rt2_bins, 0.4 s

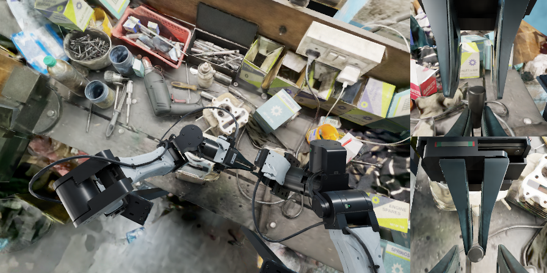R 270 -36 216, -2 70 -71, 100 1 -1, 30. L 268 -16 190, 3 -100 -1, -100 -3 2, 10. Camera 184 74 844, 17 8 -98, 42 -91 0

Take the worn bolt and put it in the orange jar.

0 128 128 128 128 128 128 255 129 128 128 128 128 129 255
